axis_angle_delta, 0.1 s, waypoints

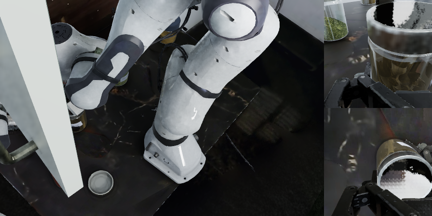R 253 -114 105, 0 0 -100, -15 99 0, 78. L 252 -123 35, -41 -86 -29, -90 43 0, 81. Camera -227 121 1004, 29 -44 -85, -67 -73 15

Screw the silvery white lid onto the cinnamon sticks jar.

right position: 0.1 0.0 0.0; rotation: -0.01 -0.17 -0.99 1.0; gripper: 3.7
left rotation: 0.80 0.30 0.52 0.5; gripper: 4.1
